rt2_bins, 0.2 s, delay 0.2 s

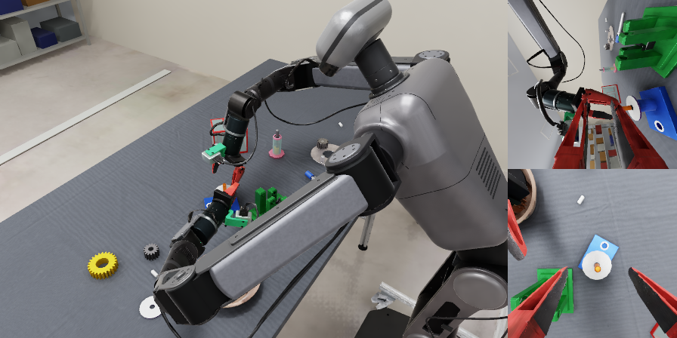R 444 67 127, 11 34 -93, 96 -29 1, 89. L 362 134 153, 11 -99 -6, 14 8 -99, 29. Camera -140 808 906, 42 -66 -63, -84 -54 0

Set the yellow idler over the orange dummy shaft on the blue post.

0 128 128 128 128 128 128 1 128 128 128 128 128 128 171
